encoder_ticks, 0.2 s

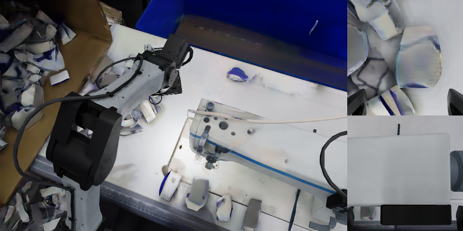R joints -13 77 98 -85 -6 -12, 273 -275 309, 47 0 -89, 1 -100 0, 98. L joints -6 114 85 -43 -18 -34, 447 234 72, 32 27 -91, 52 -85 -7, 78. Camera 46 27 812, 40 15 -90, 36 -93 0
1896,2921,3168,1086,1975,1909,98,1977,3346,3018,1557,1846,1664,78

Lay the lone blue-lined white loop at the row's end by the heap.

1896,2921,3168,1086,1975,1909,98,1981,3364,3040,1567,1876,1651,79
